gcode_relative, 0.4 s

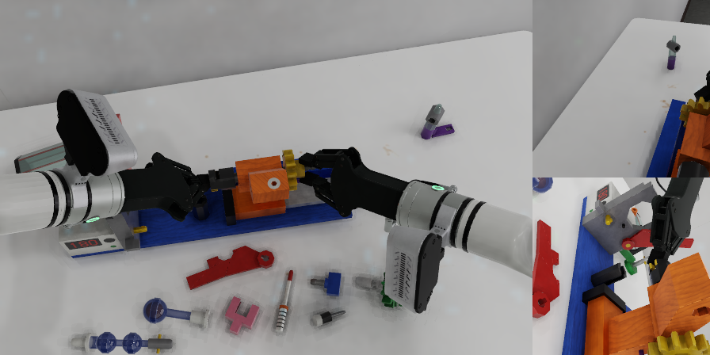R 456 -55 107, 62 69 -37, 51 -1 86, 21. L 459 83 104, 30 -71 -64, -92 -38 0, 0. Camera 110 55 785, 45 -7 -89, -15 -99 0

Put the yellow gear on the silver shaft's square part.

T1 G91 G1 X-0.9 Y5.9 Z0.1 A0.5 B0.1 C0.3 S0.0
T2 G91 G1 X-0.7 Y-0.1 Z0.1 A-0.2 B0.1 C0.1 S0.0
